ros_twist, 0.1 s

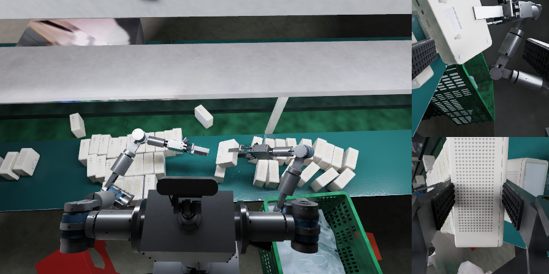R 440 -195 220, 28 76 -59, -11 -58 -80, 46. L 423 -64 246, -16 -98 -12, -32 -6 94, 92. Camera -185 -38 1352, 54 -1 -84, 1 -100 2

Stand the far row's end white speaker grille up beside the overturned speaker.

right_twist: {linear: {x: -0.019, y: -0.016, z: -0.016}, angular: {x: -0.78, y: 0.09, z: -0.01}}
right_gripper: {position: 0.001}
left_twist: {linear: {x: 0.050, y: 0.008, z: 0.011}, angular: {x: 0.21, y: -0.58, z: -0.17}}
left_gripper: {position: 0.093}
